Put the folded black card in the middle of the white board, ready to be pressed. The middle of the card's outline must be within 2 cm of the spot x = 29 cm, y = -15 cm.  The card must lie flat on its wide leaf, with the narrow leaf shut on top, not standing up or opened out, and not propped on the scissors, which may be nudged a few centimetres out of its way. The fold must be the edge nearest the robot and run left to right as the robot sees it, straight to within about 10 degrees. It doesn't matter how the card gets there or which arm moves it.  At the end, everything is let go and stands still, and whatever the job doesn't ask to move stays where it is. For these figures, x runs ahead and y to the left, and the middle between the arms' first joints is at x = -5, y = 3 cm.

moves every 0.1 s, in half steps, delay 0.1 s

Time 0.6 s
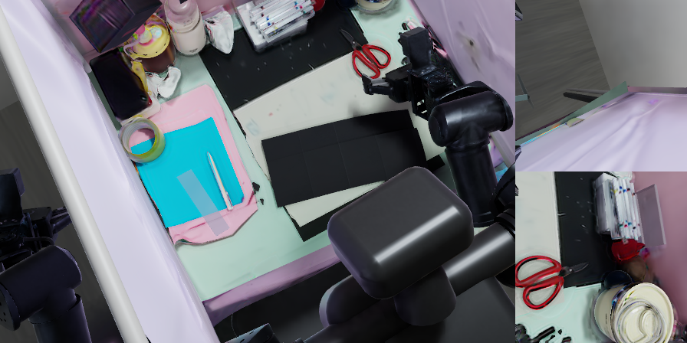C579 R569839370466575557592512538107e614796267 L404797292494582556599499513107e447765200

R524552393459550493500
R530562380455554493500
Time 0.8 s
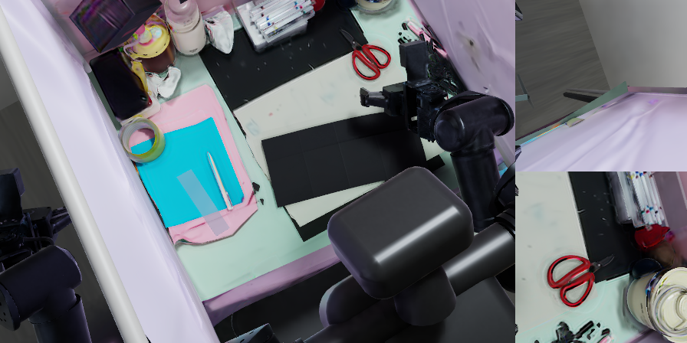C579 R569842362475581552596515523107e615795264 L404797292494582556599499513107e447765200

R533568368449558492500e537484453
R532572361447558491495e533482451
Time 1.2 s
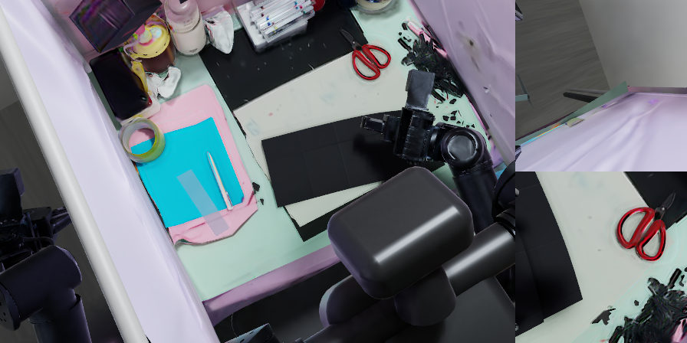C579 R575853340496595530597511480105e620792257 L404797292494582556599499513107e447765200

R508538418471530496500e515488476
R505526445481520498500e518492489
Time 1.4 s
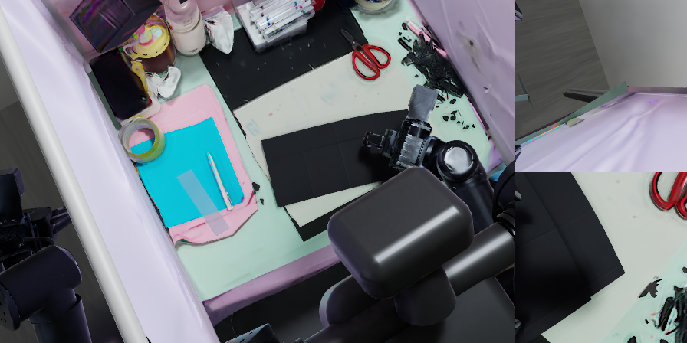C579 R577858330501598518594506465102e621791253 L404797292494582556599499513107e447765200

R508520462488512497500
R505510480494506499500
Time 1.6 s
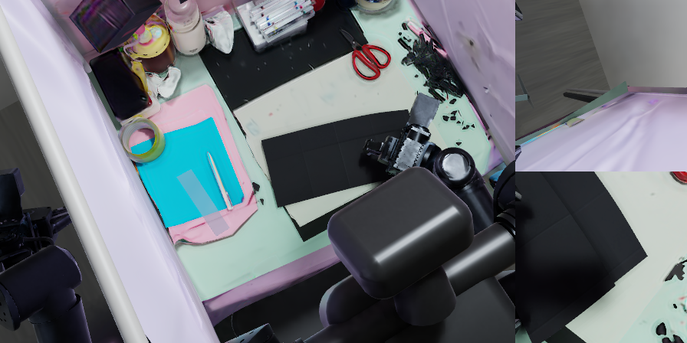C579 R577860325503599513591503459101e622790252 L404797292494582556599499513107e447765200

R498504490e508498501
Re510500507
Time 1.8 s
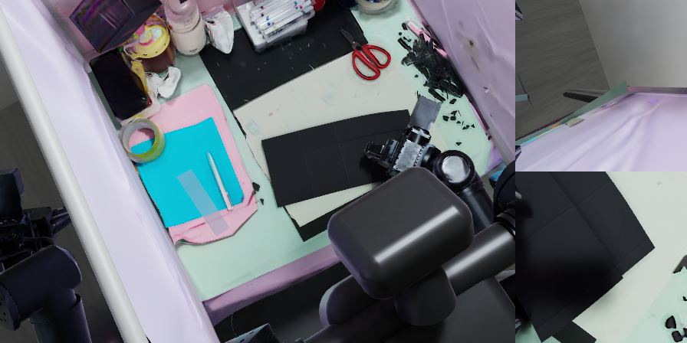C579 R577861324503599511590502457101e622790251 L404797292494582556599499513107e447765200

hold
hold
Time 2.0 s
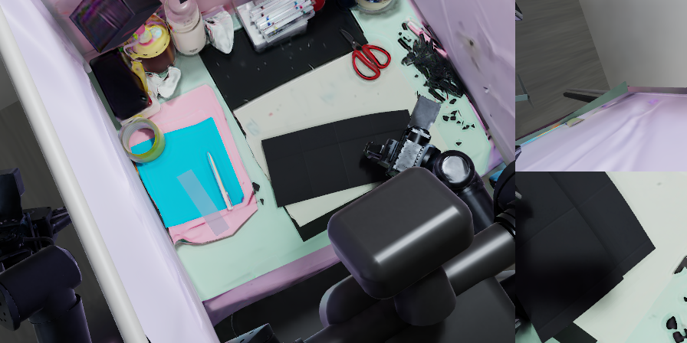C579 R577861324503599511590502458101e623790252 L404797292494582556599499513107e447765200

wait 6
R493524486490504502500
R486546474481508507500
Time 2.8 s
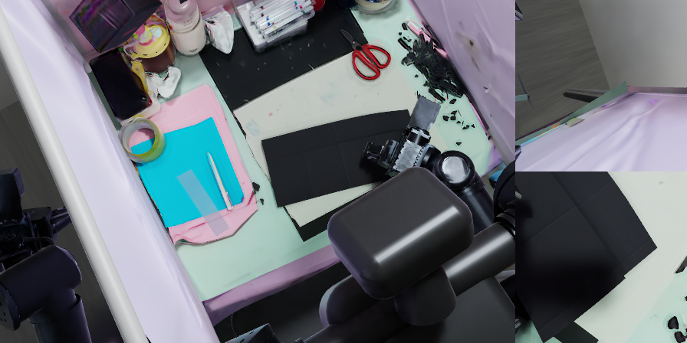C579 R577862323502600509590502457101e623790252 L404797292494582556599499513107e447765200

R484546477485508509500e511504525
R489536491490506507500e526502529
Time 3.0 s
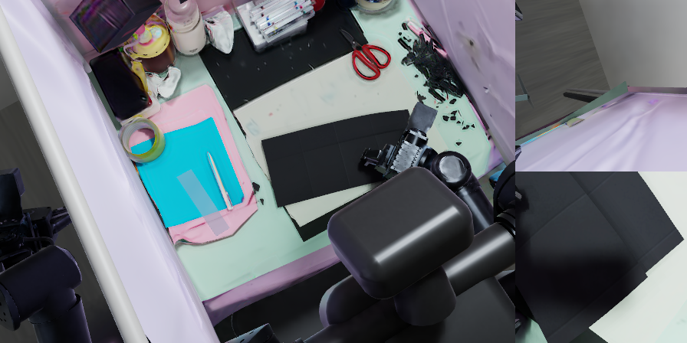C579 R576867319500600502589501454101e623791253 L404797292494582556599499513107e447765200

R498526495
R498518504
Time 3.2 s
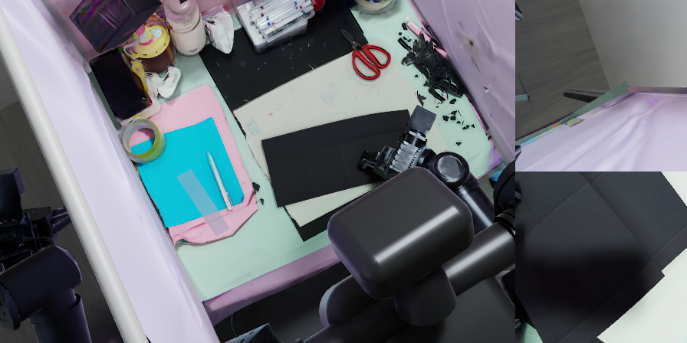C579 R575871318498600499588501453101e625791255 L404797292494582556599499513107e447765200

R498510505e524498524
R498508505e533496528
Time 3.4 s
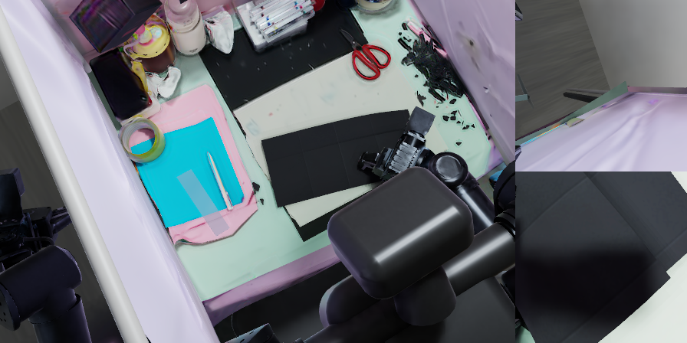C579 R575872318498600499588501453101e626791257 L404797292494582556599499513107e447765200

R500504504
R500502504
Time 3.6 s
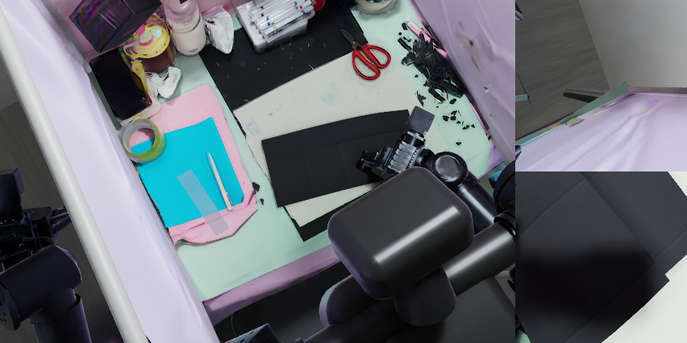C579 R575873318498600499588502453102e629790259 L404797292494582556599499513107e447765200

R499502508e524498529
R499502513e529496537
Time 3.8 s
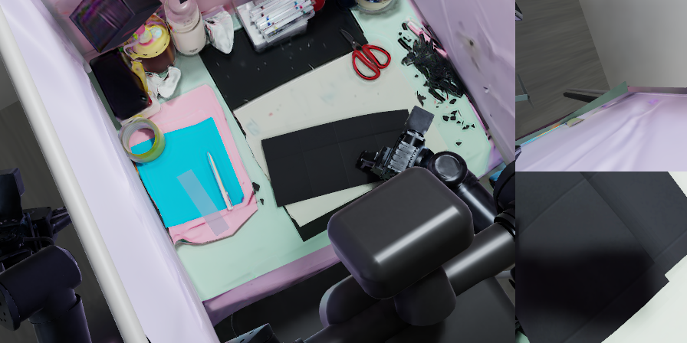C579 R574873319497600499588502453102e630790261 L404797292494582556599499513107e447765200

R503502517501494498500
R503502517
